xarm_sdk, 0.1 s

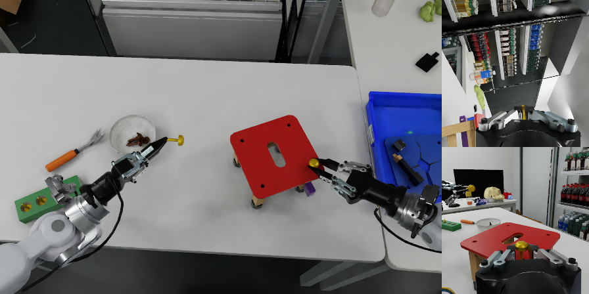R 516 -171 155, 49 85 -20, 87 -50 0, 21. L 509 158 234, 68 -71 18, -26 0 97, 5. Camera 167 14 896, 45 3 -89, 7 -100 0
right.set_servo_cartesian([515.6, -171.4, 154.7, 180.0, -78.5, 60.3])
right.set_gripper_position(203)
left.set_servo_cartesian([508.8, 158.2, 234.5, 79.4, -10.9, 45.6])
left.set_gripper_position(47)

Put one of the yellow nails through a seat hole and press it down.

right.set_servo_cartesian([513.6, -172.6, 138.2, 180.7, -78.3, 59.6])
right.set_gripper_position(0)
left.set_servo_cartesian([509.0, 158.2, 234.7, 79.4, -10.9, 45.6])
left.set_gripper_position(0)
